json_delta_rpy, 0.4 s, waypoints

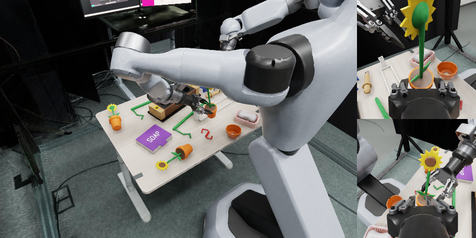R 382 -30 207, -40 56 -72, 84 54 -5, 25. L 376 10 115, -28 -79 -54, -90 41 -13, 63. Camera -252 611 825, 62 -41 -67, -56 -83 -1

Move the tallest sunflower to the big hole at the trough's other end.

{"right": {"position": {"x": -0.2, "y": -0.3, "z": -0.2}, "rotation": {"roll": 0.0, "pitch": -0.1, "yaw": 0.1}, "grip": 0.27}, "left": {"position": {"x": -7.8, "y": -10.3, "z": -3.3}, "rotation": {"roll": -1.0, "pitch": -3.2, "yaw": -0.2}, "grip": 0.24}}
